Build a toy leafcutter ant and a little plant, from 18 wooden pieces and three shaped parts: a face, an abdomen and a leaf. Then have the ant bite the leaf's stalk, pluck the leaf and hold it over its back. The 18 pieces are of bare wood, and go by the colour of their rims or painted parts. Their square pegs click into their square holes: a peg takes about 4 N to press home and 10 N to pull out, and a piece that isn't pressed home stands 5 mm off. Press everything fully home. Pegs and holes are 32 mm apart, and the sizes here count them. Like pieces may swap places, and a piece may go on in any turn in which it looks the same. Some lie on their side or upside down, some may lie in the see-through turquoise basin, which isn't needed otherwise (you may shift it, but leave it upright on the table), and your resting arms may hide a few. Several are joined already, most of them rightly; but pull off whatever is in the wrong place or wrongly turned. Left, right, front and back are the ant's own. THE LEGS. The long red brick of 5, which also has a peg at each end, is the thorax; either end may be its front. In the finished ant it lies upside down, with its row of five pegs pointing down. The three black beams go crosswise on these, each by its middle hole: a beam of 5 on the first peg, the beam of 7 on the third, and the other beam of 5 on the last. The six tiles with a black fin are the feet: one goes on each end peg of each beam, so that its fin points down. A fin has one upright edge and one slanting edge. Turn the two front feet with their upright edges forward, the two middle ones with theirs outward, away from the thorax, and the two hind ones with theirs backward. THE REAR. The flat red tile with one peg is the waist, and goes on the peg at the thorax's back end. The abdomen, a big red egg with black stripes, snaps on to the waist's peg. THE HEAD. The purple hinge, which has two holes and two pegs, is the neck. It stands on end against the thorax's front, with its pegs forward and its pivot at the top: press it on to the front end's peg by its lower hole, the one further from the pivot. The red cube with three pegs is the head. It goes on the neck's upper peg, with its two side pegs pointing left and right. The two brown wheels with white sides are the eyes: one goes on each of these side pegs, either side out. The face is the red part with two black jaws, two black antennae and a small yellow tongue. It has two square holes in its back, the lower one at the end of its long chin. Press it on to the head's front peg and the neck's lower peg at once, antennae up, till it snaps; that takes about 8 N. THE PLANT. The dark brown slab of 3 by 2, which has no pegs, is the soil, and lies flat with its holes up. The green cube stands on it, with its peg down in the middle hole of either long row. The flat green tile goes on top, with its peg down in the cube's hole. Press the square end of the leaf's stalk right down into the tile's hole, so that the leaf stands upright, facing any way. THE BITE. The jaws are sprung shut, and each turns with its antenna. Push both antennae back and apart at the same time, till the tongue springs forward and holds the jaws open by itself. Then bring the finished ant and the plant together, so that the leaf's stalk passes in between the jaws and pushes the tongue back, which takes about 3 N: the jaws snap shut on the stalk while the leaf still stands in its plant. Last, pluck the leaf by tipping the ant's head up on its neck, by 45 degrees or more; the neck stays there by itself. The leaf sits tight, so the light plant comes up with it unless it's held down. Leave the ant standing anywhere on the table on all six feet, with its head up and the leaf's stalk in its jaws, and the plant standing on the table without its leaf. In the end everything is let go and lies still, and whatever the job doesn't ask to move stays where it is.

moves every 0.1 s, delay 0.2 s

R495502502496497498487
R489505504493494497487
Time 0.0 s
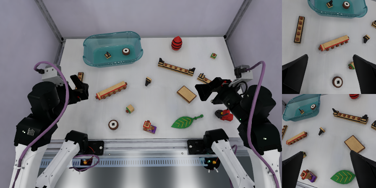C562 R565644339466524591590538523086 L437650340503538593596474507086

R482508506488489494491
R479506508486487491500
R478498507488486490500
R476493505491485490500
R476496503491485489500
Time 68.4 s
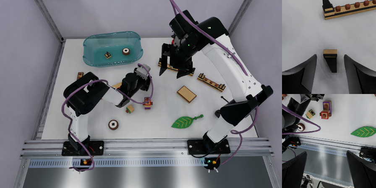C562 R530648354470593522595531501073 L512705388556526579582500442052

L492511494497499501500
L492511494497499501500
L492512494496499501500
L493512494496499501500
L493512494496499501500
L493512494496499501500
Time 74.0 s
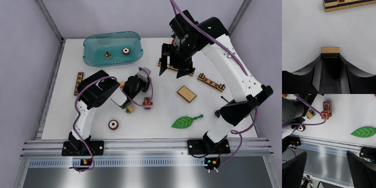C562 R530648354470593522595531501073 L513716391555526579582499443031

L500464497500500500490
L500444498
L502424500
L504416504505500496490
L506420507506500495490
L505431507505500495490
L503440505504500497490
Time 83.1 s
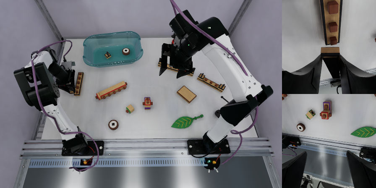C562 R530648354470593522595531501073 L406709367522598502598478498031

L503508500497500499490
L502506500
L501504500
L500503500
L500503500
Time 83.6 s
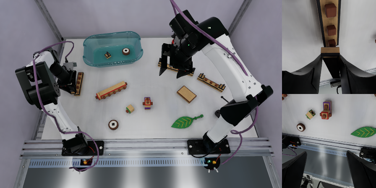C562 R530648354470593522595531501073 L407710367522597500597478497031

L500503500
L500503500
L500503500
L500502500
hold
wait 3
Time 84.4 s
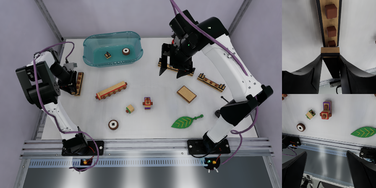C562 R530648354470593522595531501073 L407711367523597499597477499031

hold
L501499503
L502499504501501501490
L503499505
L503499506502502501490
L502499506
L501499506
L501499505502501501490
L501499505
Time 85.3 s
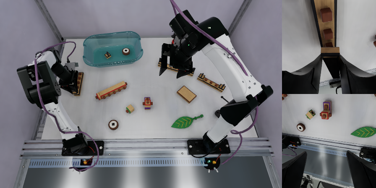C562 R530648354470593522595531501073 L409711368522597500597478497031

L501500505
L501500505502502501490
L501501504
L500502504
L500502503
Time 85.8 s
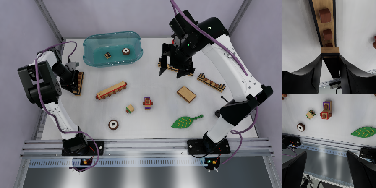C562 R530648354470593522595531501073 L409711369522598500597478496031

L499502502
hold
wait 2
L500502502494497501490
L501502504489493502490
L501502505486494505490
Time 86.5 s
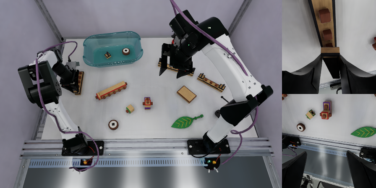C562 R530648354470593522595531501073 L409712369522598501598478496031

L501503504486495509490
L501505504488497512490
L500506505489498513490
L500508505489498513490
L500509506489498513490
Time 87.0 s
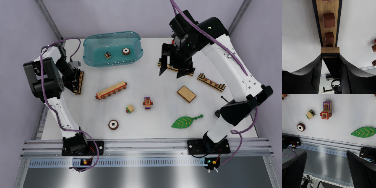C562 R530648354470593522595531501073 L410712370514598484599487503031

L499511507491498512490
L498514508493498510490
L498516509497498507490
L497516510501498505490
L497518511503498503490
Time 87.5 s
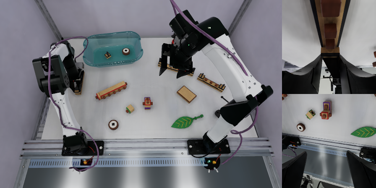C562 R530648354470593522595531501073 L410714370503596472600498504031

L497519512504498503490
L497522514505499502490
L496525515506499502490
L496527517507499501490
L496527517507499501490
L496527517507499501490
L496527517507499501490
L496527517507499501490
L496527517507499501490
L496527517507499501490
L496527517507499501490
L496527517507499501490
L496527517507499501490
L496527517507499501490
L498513509503500501490
L499500500500500501490
L499500501500500501522
L499501501500500501522
L498501501500500501519
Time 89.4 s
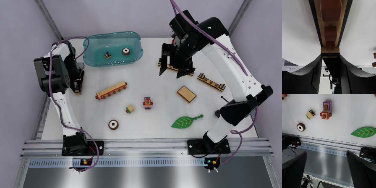C562 R530648354470593522595531501073 L410714371502596472600499504041

hold
L499499498
L499499498
L499499498
L499499498
L499498498
L499497499
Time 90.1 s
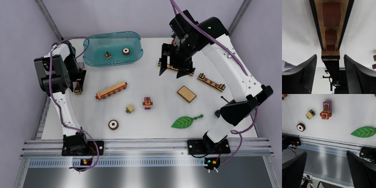C562 R530648354470593522595531501073 L410715372502596473600499504052

L499497499
L499497499
L499497499
L499497499
L499497499
L499498499
L498498500
L498498501
L498499501
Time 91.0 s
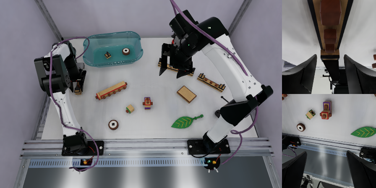C562 R530648354470593522595531501073 L410714371502596471600499505052

L499499502
L499499502
L499499502
L498499502
L499499502
L499499502
L498499502
L499499502
L499499502
L499499501
L499499501
L498499501
L499499502
L499481505502500500500
L499462509
L498446511506500501500
L499438507508500501500
L500442495513500501500
L500441490520500501500
